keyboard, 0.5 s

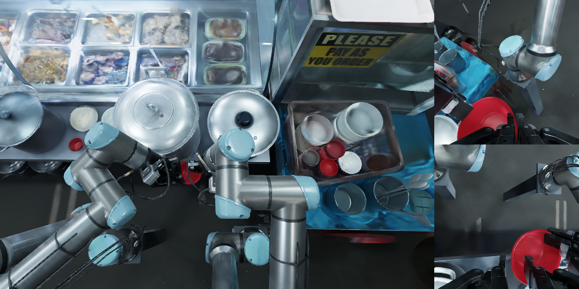R -47 789 156, -31 95 0, -95 -31 -1, 26. L -121 811 127, 58 77 -26, -71 33 -63, 6. Camera 1242, 0 95 30, 100 0 0

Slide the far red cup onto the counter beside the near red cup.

R> w1 x1 L> a42 f3 w44 i2 q7 l2 x5
